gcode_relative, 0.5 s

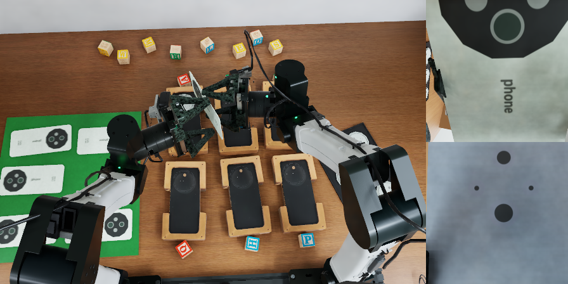R 381 22 212, 13 98 -14, -27 -10 -96, 73. L 343 27 219, 38 -92 -2, 25 8 96, 99. Camera 17 32 916, 36 -2 -93, -4 -100 0

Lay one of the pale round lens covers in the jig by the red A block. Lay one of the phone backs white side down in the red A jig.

T1 G91 G1 X52.4 Y7.9 Z-35.0 A-13.3 B-5.8 C-11.2 S62.3
T2 G91 G1 X27.8 Y64.9 Z-19.1 A4.2 B4.8 C9.8 S99.8
